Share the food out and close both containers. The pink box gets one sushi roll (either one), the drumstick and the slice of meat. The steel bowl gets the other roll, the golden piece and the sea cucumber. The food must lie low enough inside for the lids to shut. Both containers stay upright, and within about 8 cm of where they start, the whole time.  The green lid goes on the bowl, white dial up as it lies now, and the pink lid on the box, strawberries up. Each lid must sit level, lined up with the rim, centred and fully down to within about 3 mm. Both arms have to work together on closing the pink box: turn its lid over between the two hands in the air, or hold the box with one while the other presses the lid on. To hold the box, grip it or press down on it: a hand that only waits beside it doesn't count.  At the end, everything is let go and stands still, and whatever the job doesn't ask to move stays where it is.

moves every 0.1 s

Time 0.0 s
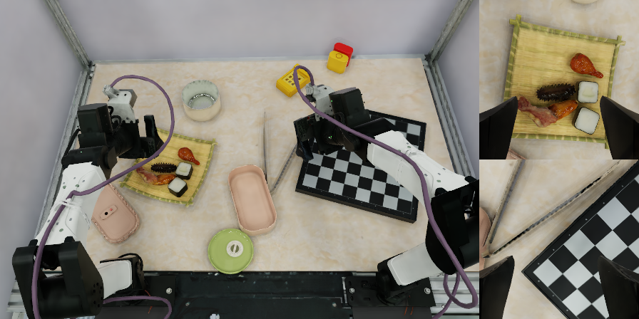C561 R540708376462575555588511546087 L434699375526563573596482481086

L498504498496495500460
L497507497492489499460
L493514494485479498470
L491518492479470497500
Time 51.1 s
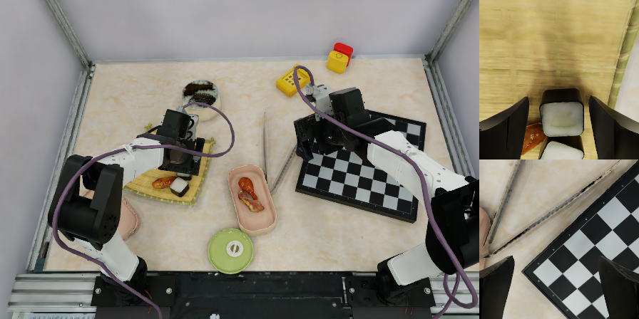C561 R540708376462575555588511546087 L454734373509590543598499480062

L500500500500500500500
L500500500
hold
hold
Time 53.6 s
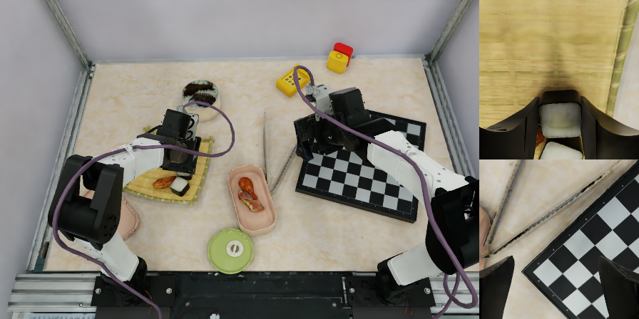C561 R540708376462575555588511546087 L454734373510590543598499480040

hold
hold
hold
hold
L500492501
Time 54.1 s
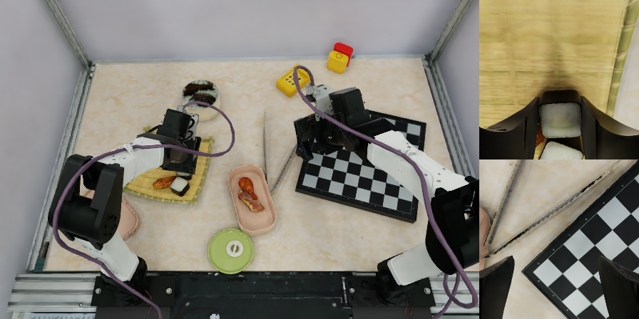C561 R540708376462575555588511546087 L454734373509590543598499480040

L500483503
L501465507
L503449512
L506444525504501498490
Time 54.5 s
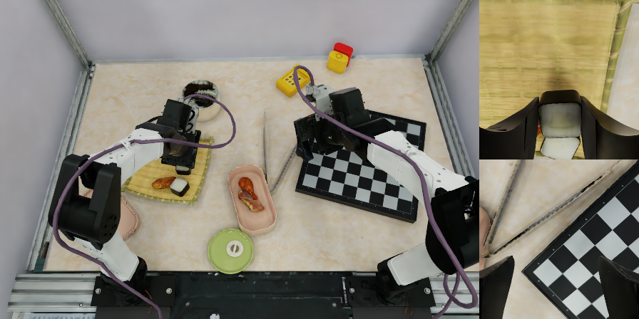C561 R540708376462575555588511546087 L454726375508591541598500480040

L507445533504501498490
L508458549505502498490
L508474561503502498490
L508487568502503499490
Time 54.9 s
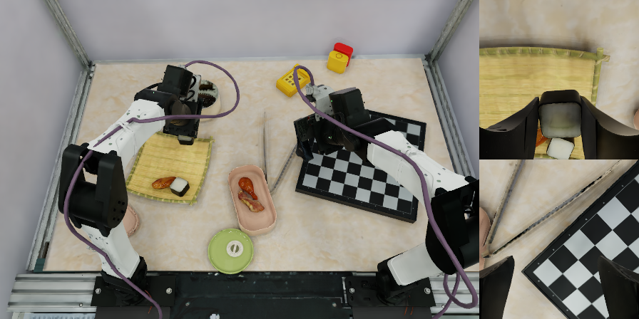C561 R540708376462575555588511546087 L457714392509588546598501480040

L509489571502503498490
L511484573504504497490
L513479575506504496490
L512486561505504496490
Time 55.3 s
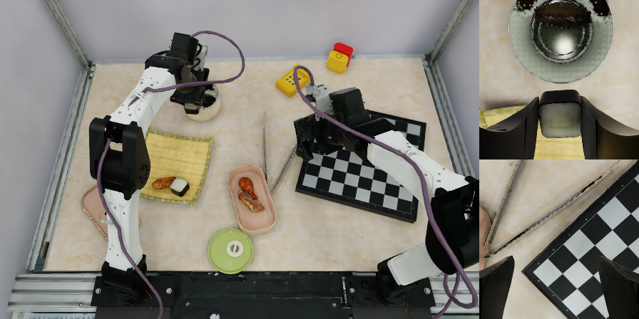C561 R540708376462575555588511546087 L460712414509587549598502479040

L510496546504503497490
L508507528502503497490
L508511523502503497490
L506504517503502496490
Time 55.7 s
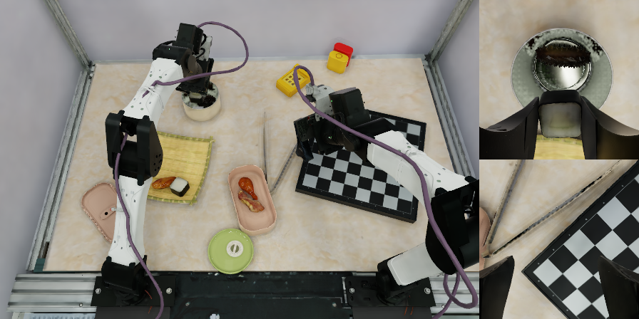C561 R540708376462575555588511546087 L462715427509586550597503477040

L505496513504502496490
L504490508504502496490
L504486508505502496490
L504485508505502496490
L504486508505501496490
L504486508505501496490
L504486508504501496490
L504486508504501496490
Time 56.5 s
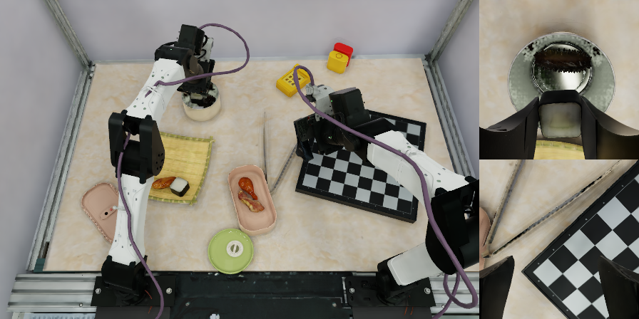C561 R540708376462575555588511546087 L462717428509586550597503477040

L504486508505501496490
L503490506504501496490
L503492505503501496490
L503492505503501496490
L503492505503501496490
L503492505503502496490
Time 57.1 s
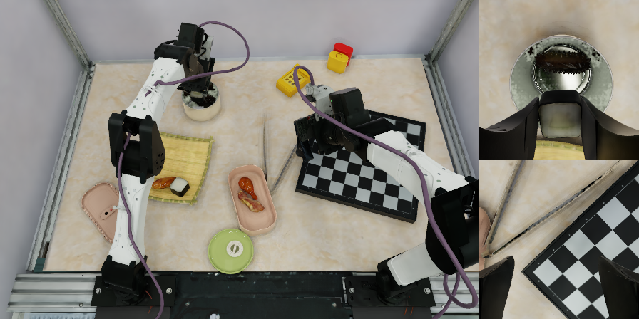C561 R540708376462575555588511546087 L463716428510586550597503477040

L503492505503502496490
L503492505503501496490
L502492505504501497490
L503492505504501497490
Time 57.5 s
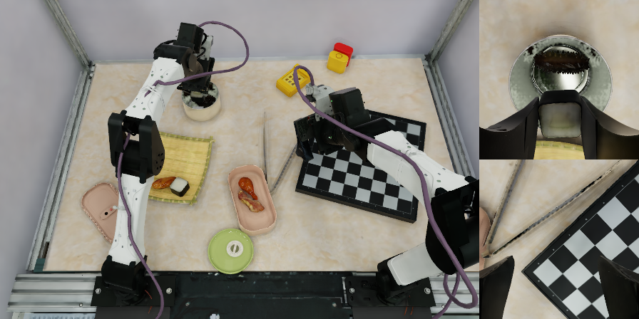C561 R540708376462575555588511546087 L463716428511586550597502476040

L503492505504501497490
L503490506504501497490
L503489507504501497490
L503489507504501497490
L503489507504501497490
L503489507504501497490
L502496506503501497490
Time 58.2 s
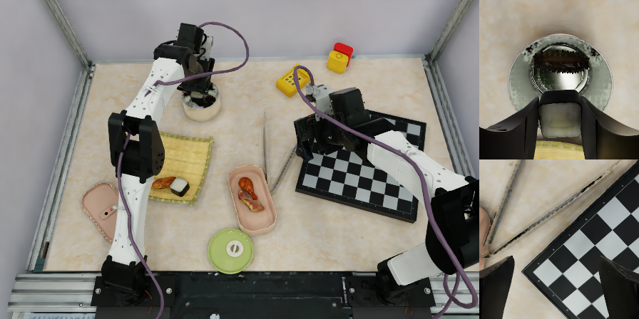C561 R540708376462575555588511546087 L463716428511586550597501476040

L501505505500501498490
L500514504498500499490
L500521503497500500490
L500527501496500501490
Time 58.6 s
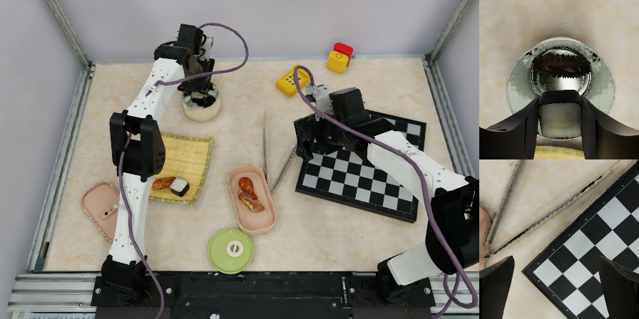C561 R540708376462575555588511546087 L463720429512587548597500476040

L500528500495500501490
L500525501496500501490
L500523502496500500490
L499519501
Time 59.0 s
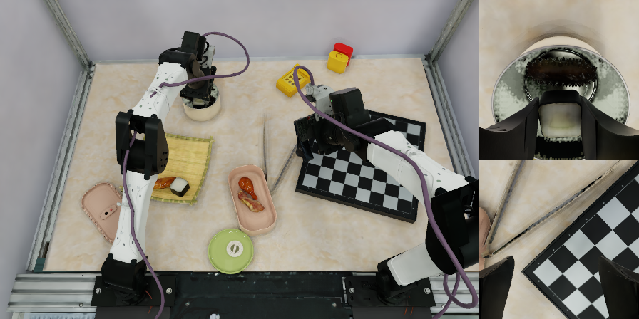C561 R540708376462575555588511546087 L463728429511589544597500476040

L499515501498500500490
L499514500498500500490
L499517500
L500515500
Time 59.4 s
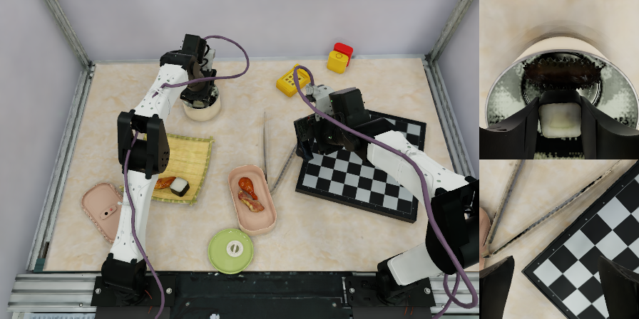C561 R540708376462575555588511546087 L462730429510590543597500476040

L500511501
L500508501
L500507501
L500507501
L500508501
L500508501
L500507501
L500508501
L500508501
L500508501
L500508501
L500507501
L500508501
L500508501
L500508501
L500508501
L500508501
L500507500
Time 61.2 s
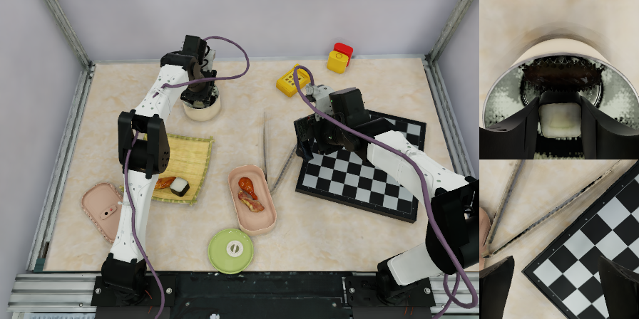C561 R540708376462575555588511546087 L463732429510590543597500476040

L500506499
L500504499
L499503499
L499502498
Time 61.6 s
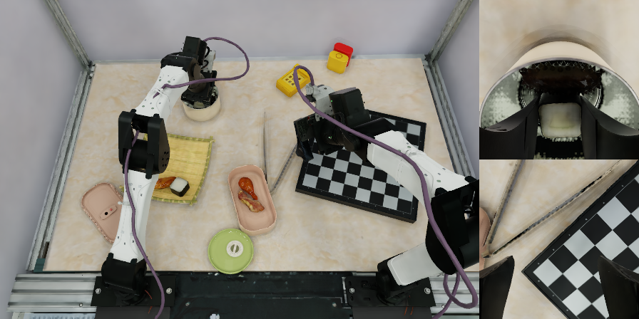C561 R540708376462575555588511546087 L463732430511590543597500476040

L499502498
L499502498
L499502498498500501514
L499502498498500501508
L499502498498500501508
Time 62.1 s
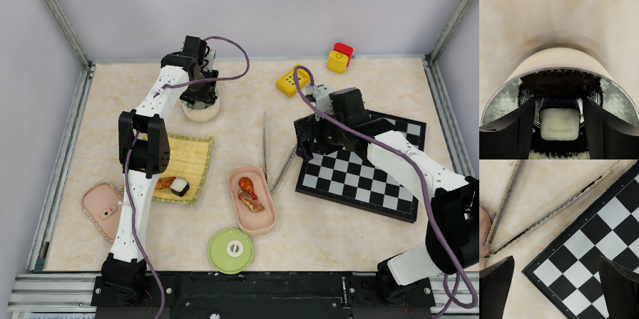C561 R540708376462575555588511546087 L463732430511589544597500476048

L499503496
L498502495
L499501495
L498501495
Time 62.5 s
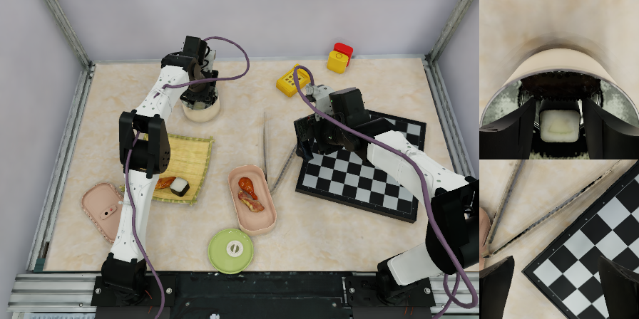C561 R540708376462575555588511546087 L463733430511589543597500476048

L499492496499500500500
L499482497501500500500
L499464497505500499500
L499446497508500498500
L497430490509500498500
L496416486511500497500
L491424470507506499500
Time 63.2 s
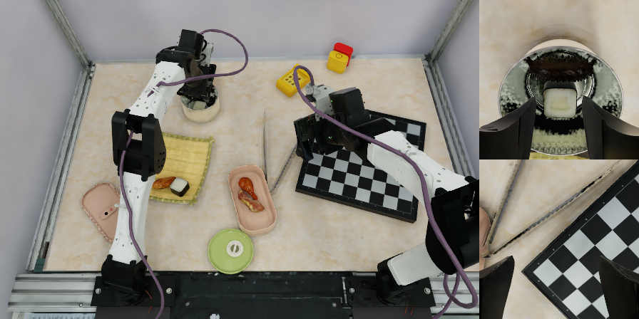C561 R540708376462575555588511546087 L462721428512587547597500476048

L486440455503512501500
L480467438498524504500
L477486430496533506500
L476495428496539507500
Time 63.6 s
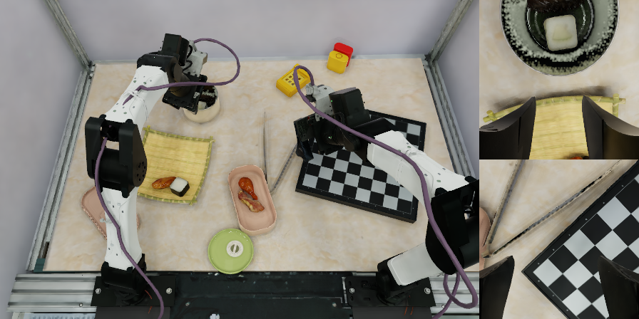C561 R540708376462575555588511546087 L456714411516590540592501461048

L478495431498543506500
L479494432500545505500
L479495431500547505500
L478497429498547505500
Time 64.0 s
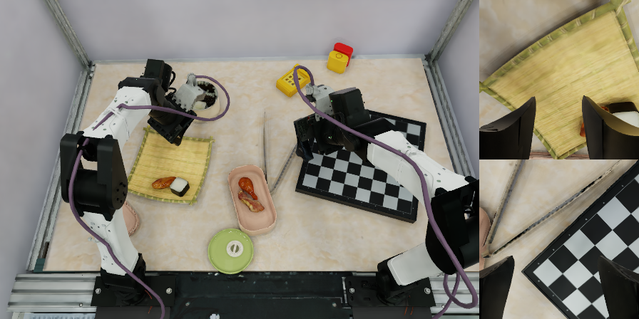C561 R540708376462575555588511546087 L446717386523594524567502426048

L478499426497547505500
L480504427495544505500
L481509429494541505500
L489511451495530503500
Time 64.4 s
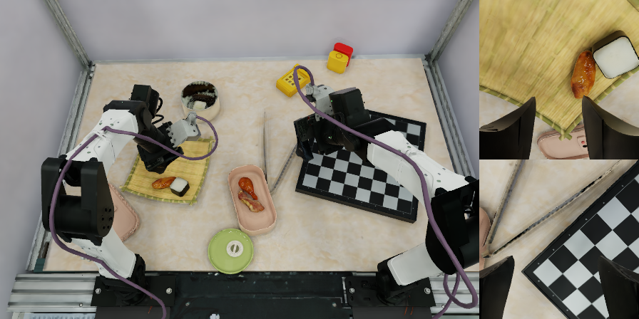C561 R540708376462575555588511546087 L439720367524597510534501406048

L496513470497519501500
L500507485498511499500
L502503491499506499500
L503498495500503498500
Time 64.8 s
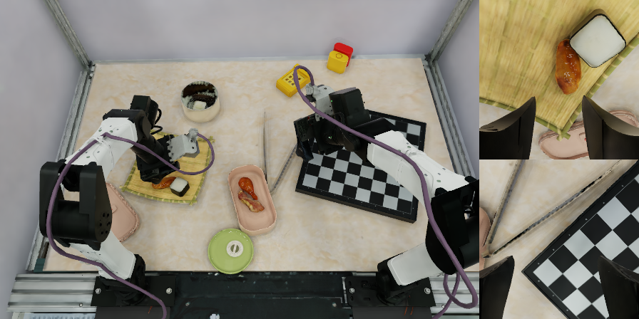C561 R540708376462575555588511546087 L438723363523597505523500403048

L503498495
L503498494
L503498493
L503498493
L503498493
L503498493
L503498493
L503498493
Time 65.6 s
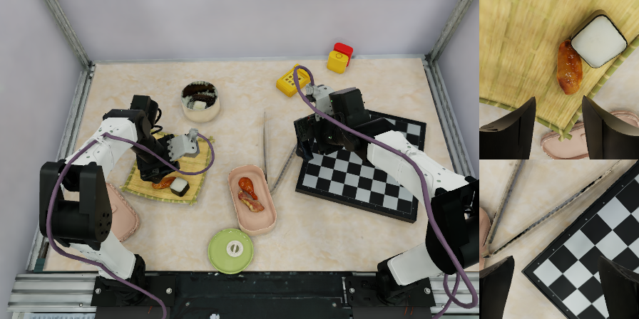C561 R540708376462575555588511546087 L438723363524597506522500402048

L503498493
L502497494
L501497495
L500497497
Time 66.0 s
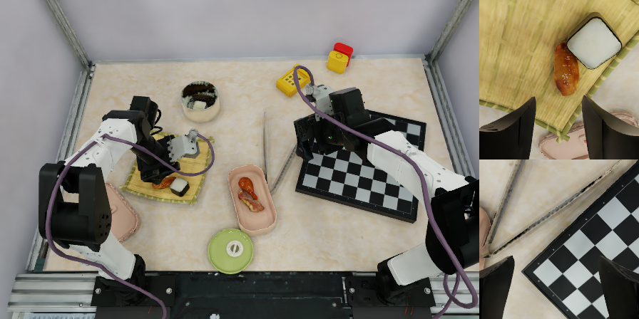C561 R540708376462575555588511546087 L438723362525597506522500402048

L500498497
L500499497
L500499497
L500499497
L500499497
L499499497
L500499498
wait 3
L500502498500498500500
L501505497500496500500
L501506497500495500500
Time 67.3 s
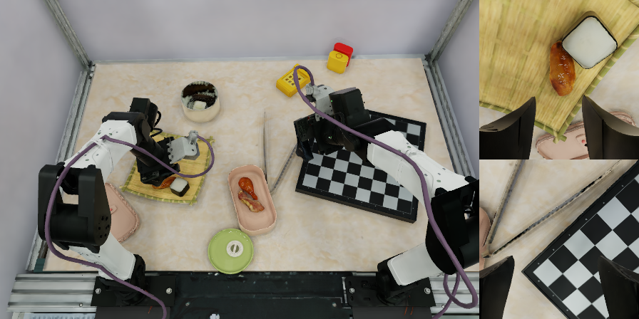C561 R540708376462575555588511546087 L438724360525597504522499403048

L502507499500493500500
L503507503501492500500
L503506505502492500500
L503507505502493500500
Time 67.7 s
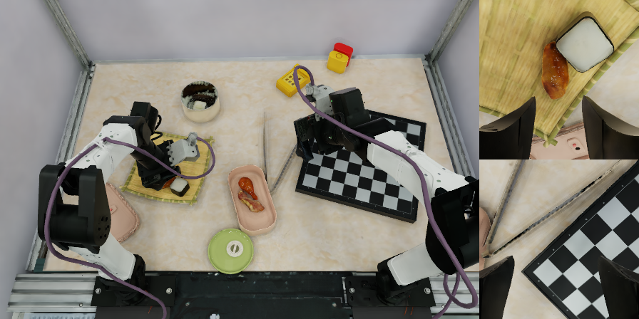C561 R540708376462575555588511546087 L438726359525597504528497404048

L502508505503495501500
L502507506503496501500
L502508506503498501500
L502508507503498501500
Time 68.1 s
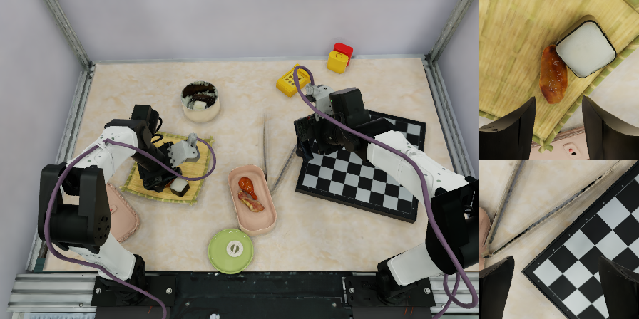C561 R540708376462575555588511546087 L438728359525597505531497405048

L502508507
L502509506
L502510507
L501510506
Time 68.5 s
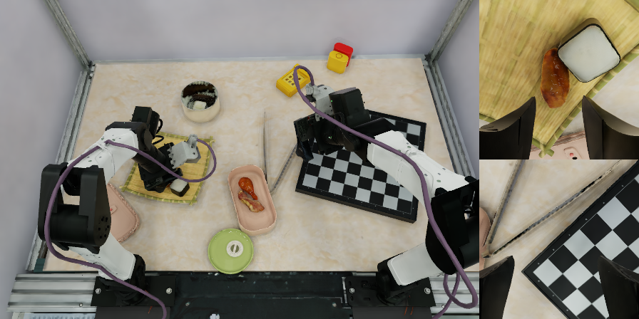C561 R540708376462575555588511546087 L439729359525596507531498405048

L501512505
L501513505
L501514505
L501515505
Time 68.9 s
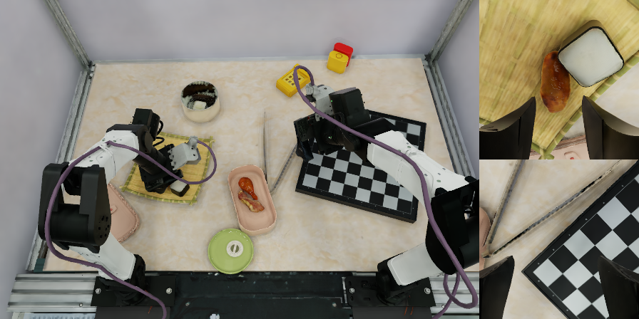C561 R540708376462575555588511546087 L439731359526596507531499405048

L501515505
L501514504
L501514504
L501515504
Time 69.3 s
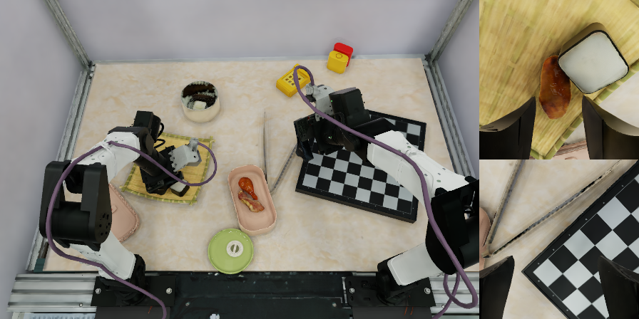C561 R540708376462575555588511546087 L439733359526596507531499405048

L501514505
L501515504
L501516505
L501516505
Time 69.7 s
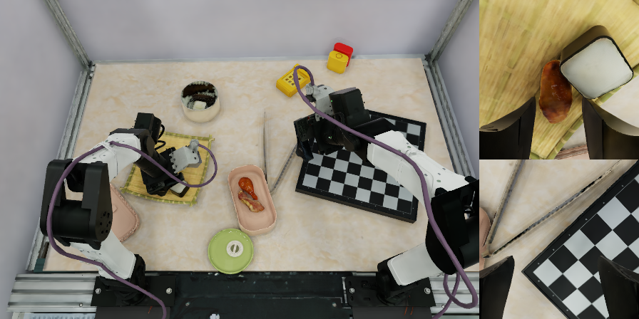C561 R540708376462575555588511546087 L439735359525596507531499405048

L501517505
L500500500500500500500
hold
hold
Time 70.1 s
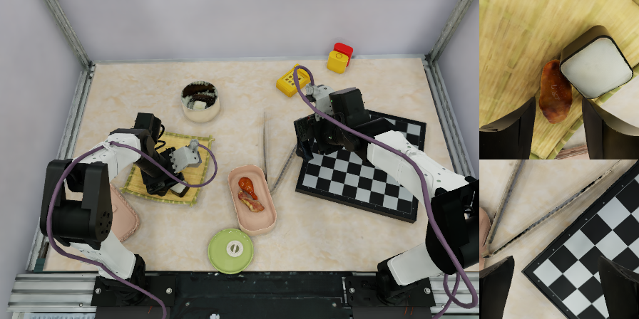C561 R540708376462575555588511546087 L439734359526596508532499405048

hold
L501501500
hold
L500500500500500500460
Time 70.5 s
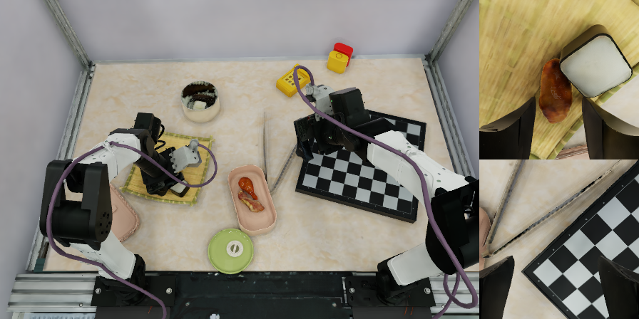C561 R540708376462575555588511546087 L439734359526596508532499405042

L500500500500500500460
L500500501500500500464
L500501501500500501473
L500501501500500501473
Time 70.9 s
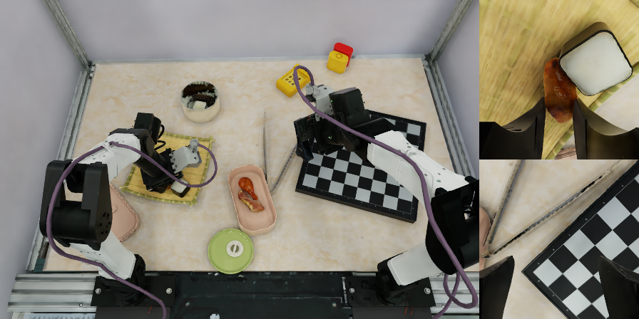C561 R540708376462575555588511546087 L439734359526596507532499405027

L500501501500500501473
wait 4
L500491503
L501482505
L502464510
L503448515
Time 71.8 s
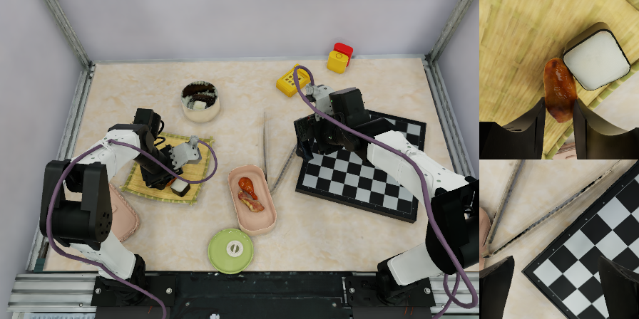C561 R540708376462575555588511546087 L439730361526596507531499405027

L507445526503503501490
L510450531505507501490
L515466544507513502490
L519483556508519503490
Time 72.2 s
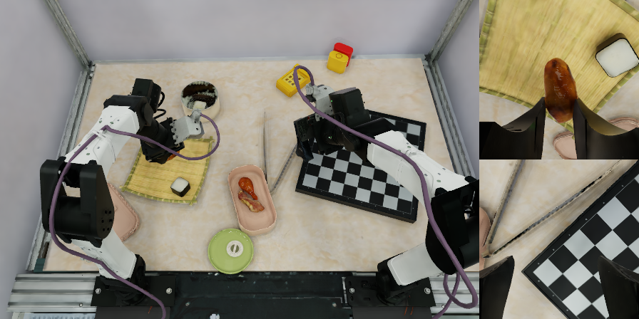C561 R540708376462575555588511546087 L443715374527595514525507403027

L521492568511522503490
L522493574514524503490
L523489578516525503490
L524486581518526503490
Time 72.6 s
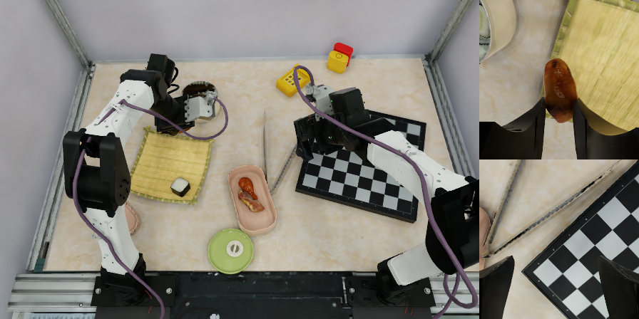C561 R540708376462575555588511546087 L450713396529594520504519402027

L526486581518527502490
L526488578517527502490
L522496564514522502490
L519503550510517501490
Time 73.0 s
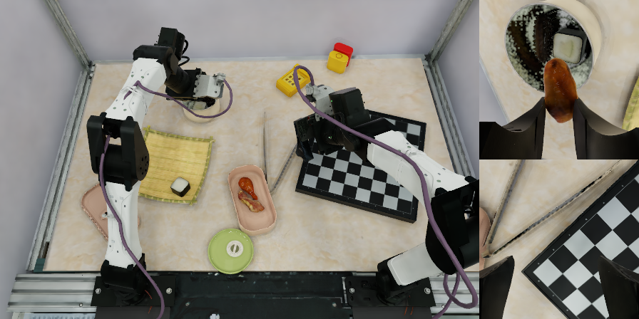C561 R540708376462575555588511546087 L456711421532590529482536408027

L515511533506511500490
L514513528504507499490
L511509518503504498490
L509503511502503498490
